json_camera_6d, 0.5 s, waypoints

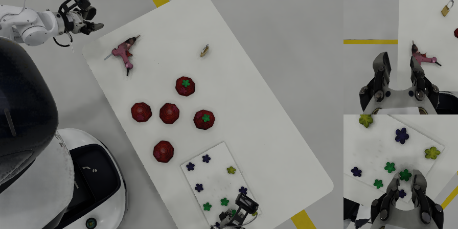R 221 360 1021, 25 -15 96, 81 58 -12, 27. L -274 -350 1044, 69 -31 65, 53 83 -17, 55. Camera 1107, 0 -20 -98
{"right": {"position": [0.221, 0.360, 1.021], "rotation": [0.535, -0.802, -0.264, 0.808, 0.577, -0.117], "gripper": 0.027}, "left": {"position": [-0.274, -0.350, 1.044], "rotation": [0.487, -0.463, -0.740, 0.535, 0.828, -0.167], "gripper": 0.055}}

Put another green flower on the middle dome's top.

{"right": {"position": [0.121, 0.192, 1.014], "rotation": [0.463, -0.848, -0.260, 0.861, 0.499, -0.096], "gripper": 0.017}, "left": {"position": [-0.274, -0.350, 1.044], "rotation": [0.487, -0.463, -0.740, 0.535, 0.828, -0.167], "gripper": 0.056}}
